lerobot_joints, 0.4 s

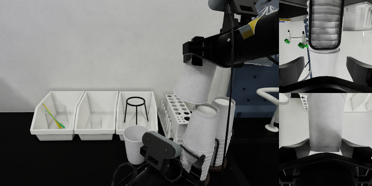R joints 13 100 -107 3 40 5, 501 -173 376, 87 23 -45, -20 97 11, 67. L joints -45 131 -84 0 -39 -1, 449 -148 148, 71 -71 -4, 71 71 -1, 85. Camera 96 -13 488, 90 -4 -44, -4 -100 2
{"right_j1.pos": 12.9, "right_j2.pos": 99.8, "right_j3.pos": -107.3, "right_j4.pos": 2.8, "right_j5.pos": 40.0, "right_j6.pos": 5.0, "right_grip.pos": 78, "left_j1.pos": -45.0, "left_j2.pos": 131.1, "left_j3.pos": -83.6, "left_j4.pos": 0.5, "left_j5.pos": -38.9, "left_j6.pos": -1.3, "left_grip.pos": 99}

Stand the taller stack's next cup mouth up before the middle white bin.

{"right_j1.pos": 16.1, "right_j2.pos": 99.9, "right_j3.pos": -103.4, "right_j4.pos": 6.8, "right_j5.pos": 31.6, "right_j6.pos": 13.2, "right_grip.pos": 75, "left_j1.pos": -41.2, "left_j2.pos": 118.7, "left_j3.pos": -70.2, "left_j4.pos": 1.5, "left_j5.pos": -41.9, "left_j6.pos": -13.5, "left_grip.pos": 100}
